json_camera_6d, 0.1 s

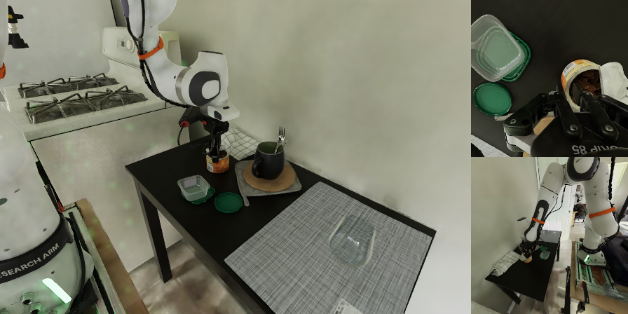R -71 2 824, -1 85 53, 6 -52 85, 24. Camera 497, 1 -86 -52
{"arm": {"position": [-0.071, 0.002, 0.824], "rotation": [-0.998, -0.040, 0.042, 0.057, -0.524, 0.850], "gripper": 0.024}}

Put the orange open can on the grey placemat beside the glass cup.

{"arm": {"position": [-0.070, 0.004, 0.826], "rotation": [-0.998, -0.046, 0.047, 0.064, -0.519, 0.852], "gripper": 0.000}}
